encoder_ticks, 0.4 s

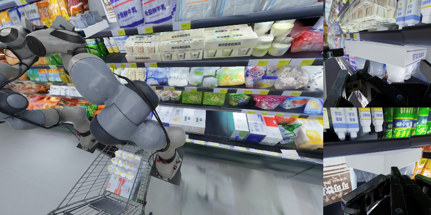R joints 20 -22 38 -104 -50 147 71, 325 178 261, 88 44 -20, -43 90 10, 0. L joints 16 -44 11 -122 -69 96 71, 382 332 257, 55 -81 -21, 81 58 -11, 88. Camera -230 -561 442, 55 34 -76, 33 -93 -18
2272,1794,2481,868,1481,3715,2857,0,2229,1551,2179,665,1263,3139,2851,88

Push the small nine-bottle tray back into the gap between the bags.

2266,1805,2474,865,1471,3738,2860,42,2228,1552,2166,659,1257,3158,2852,88
